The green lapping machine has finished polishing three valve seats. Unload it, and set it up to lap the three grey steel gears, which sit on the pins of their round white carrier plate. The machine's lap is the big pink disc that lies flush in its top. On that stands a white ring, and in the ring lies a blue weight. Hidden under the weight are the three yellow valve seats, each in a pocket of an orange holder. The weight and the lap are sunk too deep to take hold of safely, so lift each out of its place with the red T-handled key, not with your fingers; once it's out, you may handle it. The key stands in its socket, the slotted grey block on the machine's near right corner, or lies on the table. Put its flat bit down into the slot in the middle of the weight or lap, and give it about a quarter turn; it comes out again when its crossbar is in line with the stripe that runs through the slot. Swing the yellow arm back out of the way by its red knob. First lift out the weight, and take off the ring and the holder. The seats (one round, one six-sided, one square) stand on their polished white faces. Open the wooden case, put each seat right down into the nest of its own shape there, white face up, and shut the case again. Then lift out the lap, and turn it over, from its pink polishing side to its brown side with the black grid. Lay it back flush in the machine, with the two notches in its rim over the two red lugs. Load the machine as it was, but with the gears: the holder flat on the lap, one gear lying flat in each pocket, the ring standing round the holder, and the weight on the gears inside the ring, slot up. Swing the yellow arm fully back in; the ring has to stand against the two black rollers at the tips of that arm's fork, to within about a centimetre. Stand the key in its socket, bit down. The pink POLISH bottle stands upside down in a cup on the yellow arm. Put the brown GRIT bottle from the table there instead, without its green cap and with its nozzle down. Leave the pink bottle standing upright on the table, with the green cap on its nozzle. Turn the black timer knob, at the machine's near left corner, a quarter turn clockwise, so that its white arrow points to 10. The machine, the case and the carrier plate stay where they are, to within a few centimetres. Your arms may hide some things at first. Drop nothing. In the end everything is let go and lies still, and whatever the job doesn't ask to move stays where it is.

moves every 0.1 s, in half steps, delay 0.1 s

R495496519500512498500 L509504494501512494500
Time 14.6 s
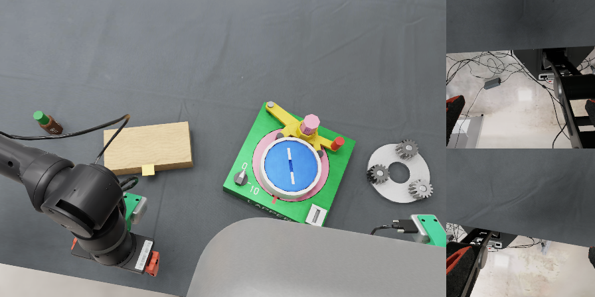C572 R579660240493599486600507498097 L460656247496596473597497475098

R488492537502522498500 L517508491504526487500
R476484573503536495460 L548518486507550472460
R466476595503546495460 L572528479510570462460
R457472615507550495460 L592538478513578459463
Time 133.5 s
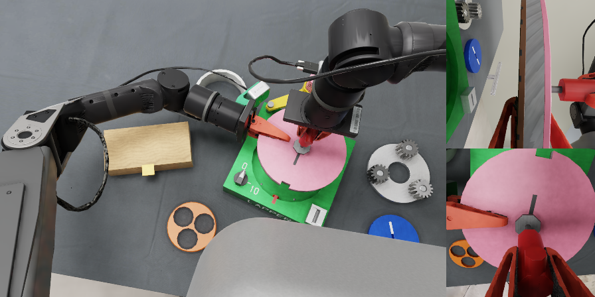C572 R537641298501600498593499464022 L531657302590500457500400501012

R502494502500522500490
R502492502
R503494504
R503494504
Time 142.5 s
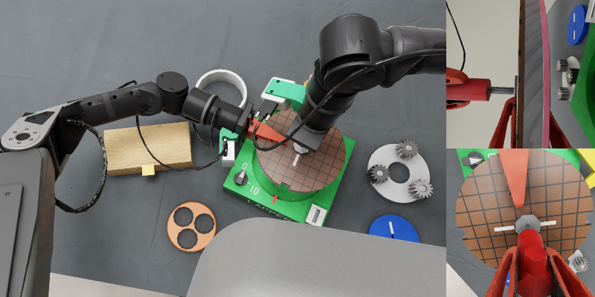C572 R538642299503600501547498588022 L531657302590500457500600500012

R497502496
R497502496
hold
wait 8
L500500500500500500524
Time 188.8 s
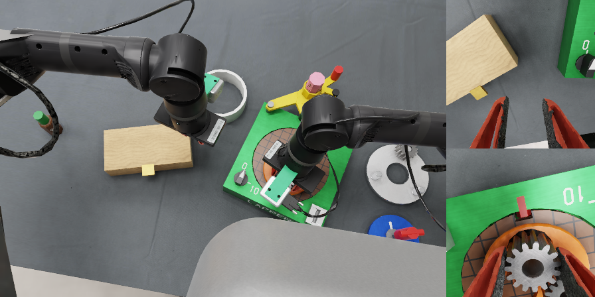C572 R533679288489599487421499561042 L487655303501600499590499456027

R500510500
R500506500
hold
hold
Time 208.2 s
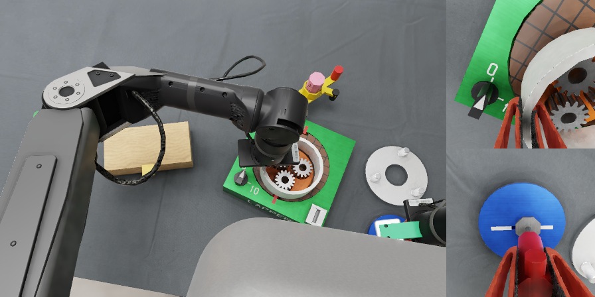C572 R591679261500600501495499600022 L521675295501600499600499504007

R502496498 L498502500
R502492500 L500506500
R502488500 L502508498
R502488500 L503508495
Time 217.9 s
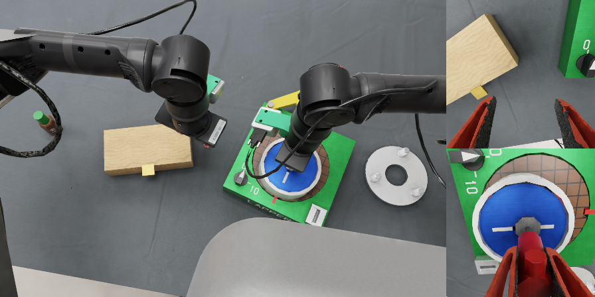C572 R536660296502600501557498582022 L487656303500600499590500456047

R501504496498582500490
R500502498498598502490
R499502496498602502490
R501502496498602502490
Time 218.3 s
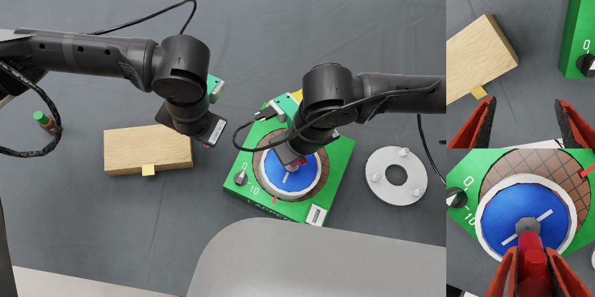C572 R536660295502600500596498527022 L487656303500600499590500456047

R501504494498598500490
R501504496498594500490
R499504494498566502490
R501502494498538502490
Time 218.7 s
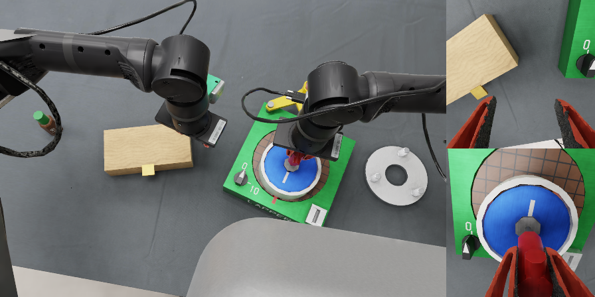C572 R536660295501600500593499463022 L487656303500600499590500456047

R499500494498516500490
R499498494
R497498494
R497498492
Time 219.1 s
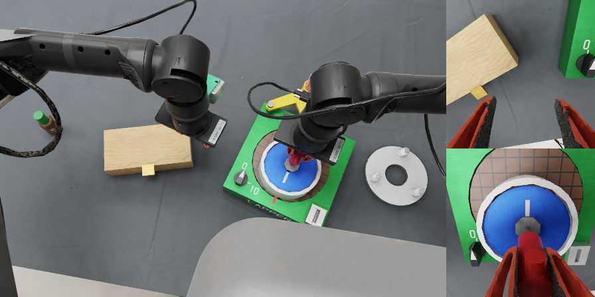C572 R536660295500600499590499456022 L487656303500600499590500456047

R497498494
R497498494
R497498494
R497500494
R497500494
R497498496
R497500496
hold
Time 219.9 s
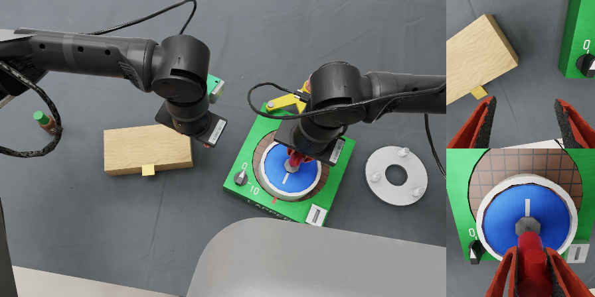C572 R536660295500600499590499456022 L487656303500600499590500456047

hold
R500504498
R500508498
R498508498
R497506496
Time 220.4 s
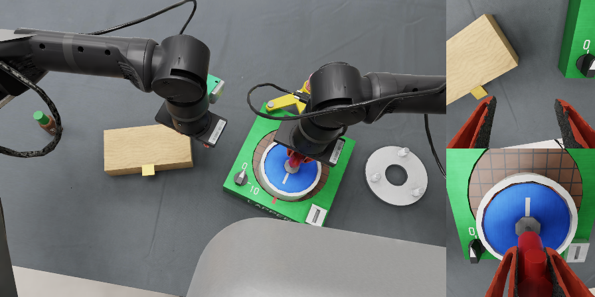C572 R536660294500600499590499456022 L487656303500600499590500456047

R497504496
R500504498
R500506500
R500506500
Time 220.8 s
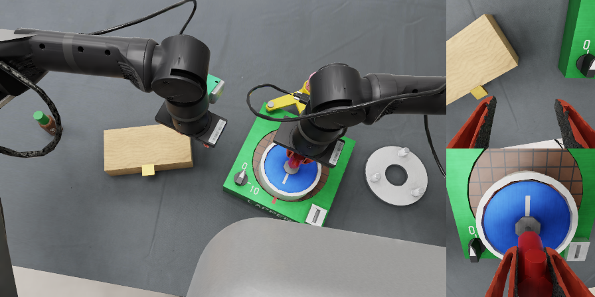C572 R536660294500600499590499456022 L487656303500600499590500456047

R500506502
R500506502
R500504502
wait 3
R500498500
R500494500
R500492502
R500490502
R500488500
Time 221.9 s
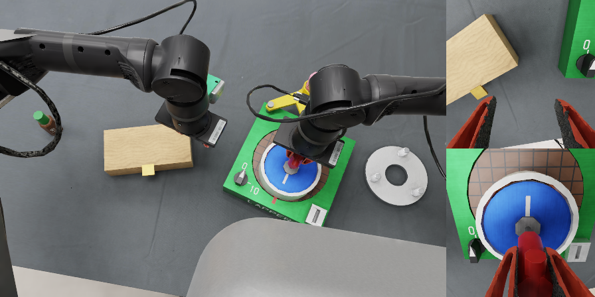C572 R536660294500600499590499456022 L487656303500600499590500456047

R500488500
R500490500
R500494500
R500496500
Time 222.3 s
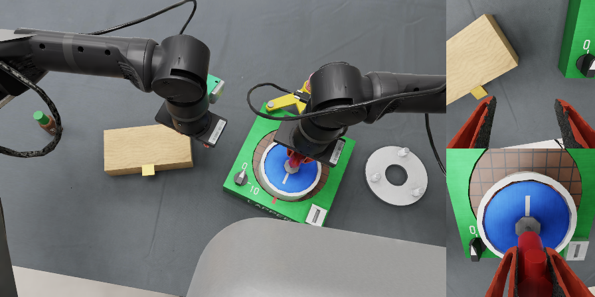C572 R536659294500600499590499456022 L487656303500600499590500456047

R500496500
R500496498
R498496500
hold
hold
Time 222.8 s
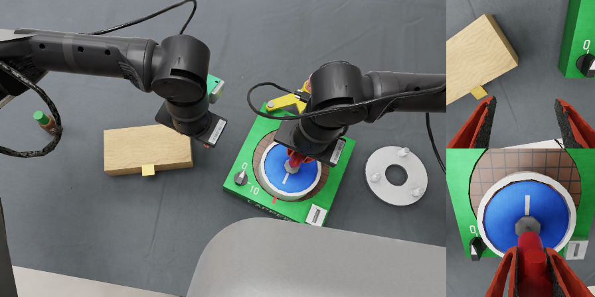C572 R536659294500600499590499456022 L487656303500600499590500456047

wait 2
R500488500
R500478502
R509460494
R515448483
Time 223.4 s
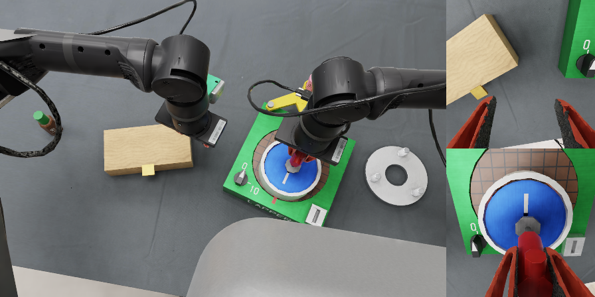C572 R536655293501600498590499456022 L487656303500600499590500456047

R536462451
R557482429
R567514405
R568538399
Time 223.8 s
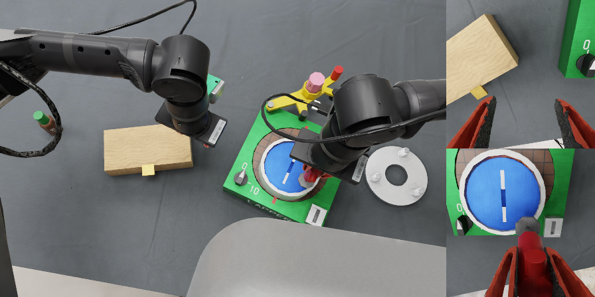C572 R543650280500600500590500457022 L487656303500600499590500456047

R547556429
R528562461
R510548486
R501532492
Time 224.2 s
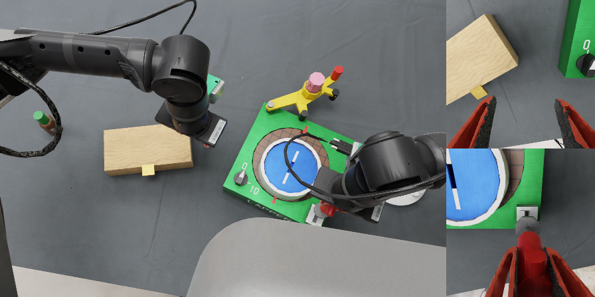C572 R549660270500600499590500456022 L487656303500600499590500456047

R498518498
R498512500
R500508502
R502506502
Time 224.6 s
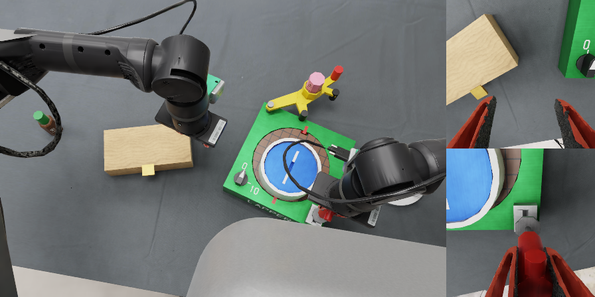C572 R549661270500600499590500456022 L487656303500600499590500456047

R502504502
hold
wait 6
R498506500
R496512501500500502490
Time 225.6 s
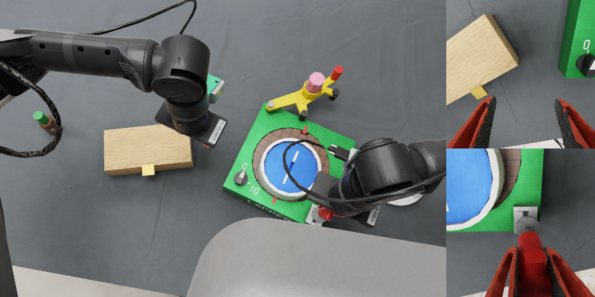C572 R549663271500600499590500456022 L487656303500600499590500456047

R498514498
R502512498
R502510500
R502508500
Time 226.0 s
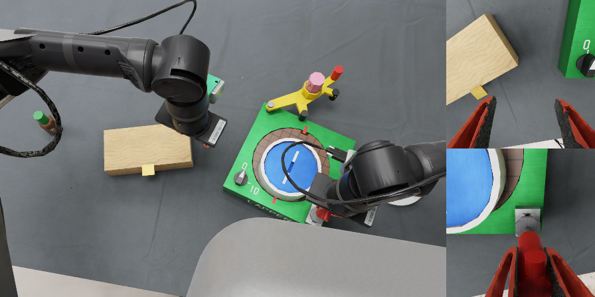C572 R548664271499600499590500456022 L487656303500600499590500456047

R502508500
R502508500
R502508500
R502510500498502502490
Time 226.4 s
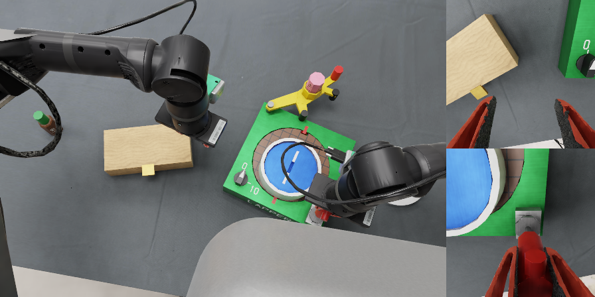C572 R548666271499600499590500456022 L487656303500600499590500456047

R502506500
R502504500
R502500500
R500500500
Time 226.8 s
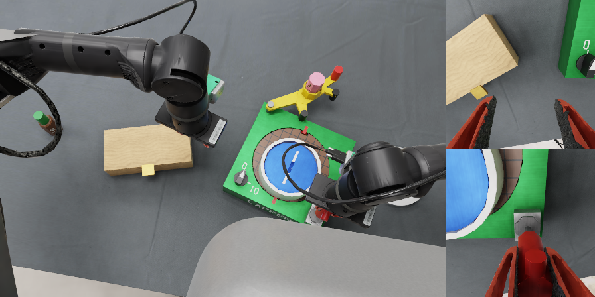C572 R549667271499600499590500456022 L487656303500600499590500456047

R500502498
R498504498
R498502498500500500519
R498502498500500500519
R498502498500500500513
hold
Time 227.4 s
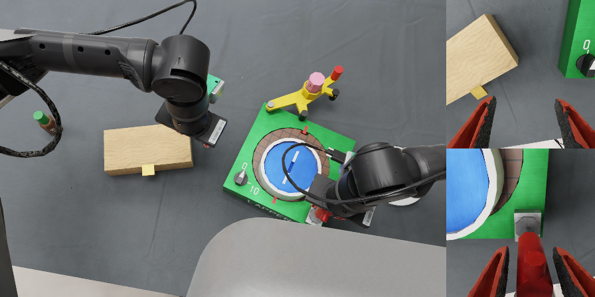C572 R549667271499600499590501456039 L487656303500600499590500456047

hold
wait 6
R498486500
R498472500
R499446506
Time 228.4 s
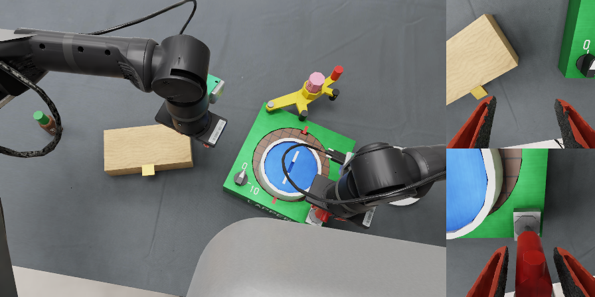C572 R549666270499600498589500455039 L487656303500600499590500456047

R498424514
R509434551512492498500
R519454586519488495500
R524474616521490494500
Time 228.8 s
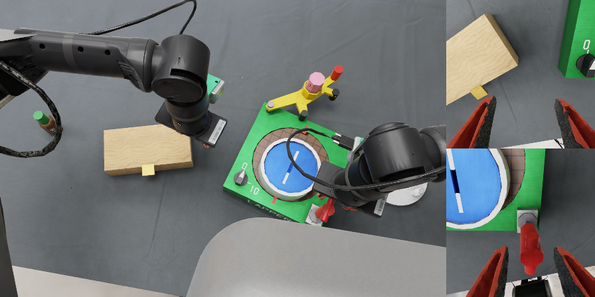C572 R550655278500600503592501460039 L487656303500600499590500456047

R525484632521490494500
R526492640519490495500
R527496642517490495500
R524506638517492495500
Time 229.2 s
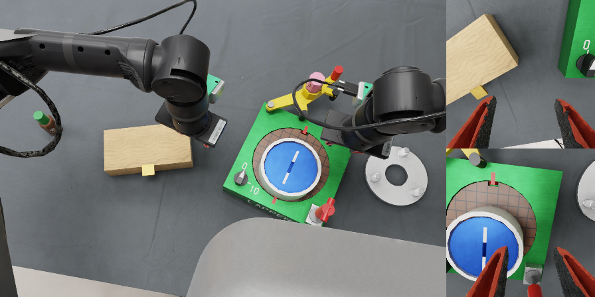C572 R556654305504599516595501470039 L487656303500600499590500456047

R521512634517492495500
R519520631517488495500
R518528629517488495500
R517536607517488495500
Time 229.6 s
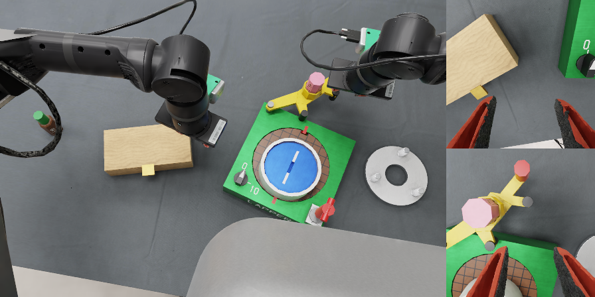C572 R563656333506595530598501478039 L487656303500600499590500456047

R513540587515488495500
R500538545508494497500
R493530516
R484518501
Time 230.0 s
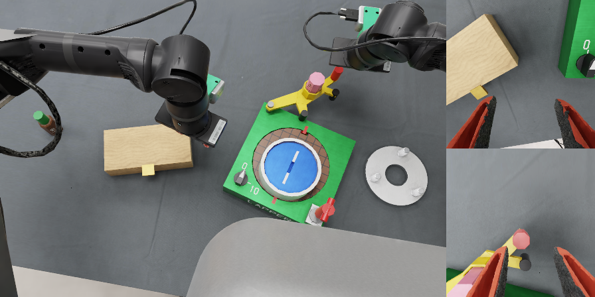C572 R565663345507592537598499483039 L487656303500600499590500456047

R488508502
R494502503
R496500503
R496500501
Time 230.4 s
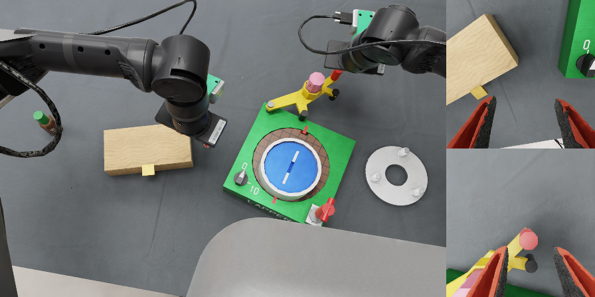C572 R564664345507593537598499482039 L487656303500600499590500456047

R496500501
hold
hold
hold
hold
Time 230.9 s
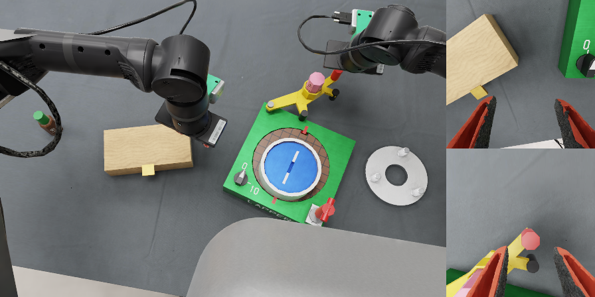C572 R564664345507593537599500483039 L487656303500600499590500456047

hold
R500518502
R503536506
R503548508
R502548510
R499536508
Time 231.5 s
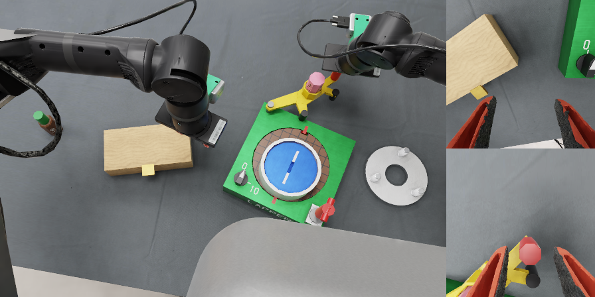C572 R565671347507592538598500483039 L487656303500600499590500456047

R495524507
R496510503500500500474
R498504500500500500474
R498500500500500500485
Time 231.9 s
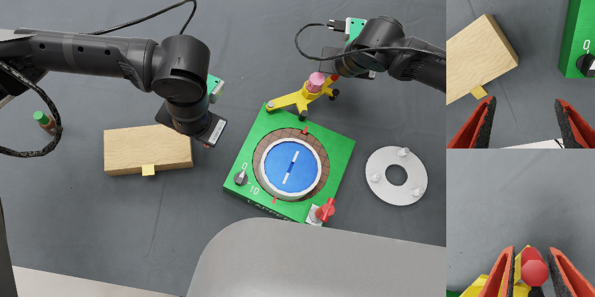C572 R565674348507592537598499482018 L487656303500600499590500456047

R498500500500500500495
R498500498500500500495
R498500498500500502495
R498500500500498500505
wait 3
R507500481496510503500
R514500461494522503500
R523496433487542504500
